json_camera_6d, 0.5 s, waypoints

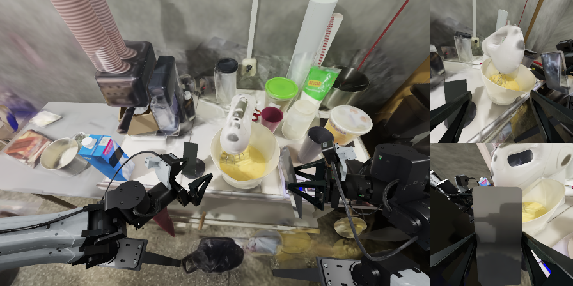R 208 90 453, -88 -7 48, 46 -40 79, 75. L -53 71 491, 69 -51 51, 71 37 -60, 98. Camera 626, -4 -59 -81
{"right": {"position": [0.208, 0.090, 0.453], "rotation": [-0.136, -0.915, -0.379, 0.463, -0.397, 0.793], "gripper": 0.075}, "left": {"position": [-0.053, 0.071, 0.491], "rotation": [-0.118, -0.778, -0.617, 0.710, 0.368, -0.600], "gripper": 0.098}}

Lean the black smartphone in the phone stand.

{"right": {"position": [0.138, 0.080, 0.402], "rotation": [-0.028, -0.893, -0.450, 0.149, -0.449, 0.881], "gripper": 0.068}, "left": {"position": [-0.007, 0.103, 0.440], "rotation": [-0.157, -0.816, -0.556, 0.326, 0.489, -0.809], "gripper": 0.098}}
